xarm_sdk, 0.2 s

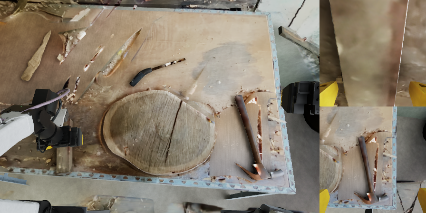R 272 -356 323, 47 0 -88, -1 -100 0, 94. L 237 308 20, -1 0 -100, 14 -99 0, 77. Camera 41 -31 805, 39 2 -92, 2 -100 -1
right.set_servo_cartesian([271.9, -356.1, 323.3, -179.8, -28.2, -0.9])
right.set_gripper_position(850)
left.set_servo_cartesian([236.8, 308.1, 19.8, -179.8, 0.8, 7.9])
left.set_gripper_position(695)

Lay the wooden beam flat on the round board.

right.set_servo_cartesian([271.9, -356.1, 323.4, -179.8, -28.2, -0.9])
left.set_servo_cartesian([238.8, 308.2, 20.8, -179.8, 0.3, 7.9])
left.set_gripper_position(309)
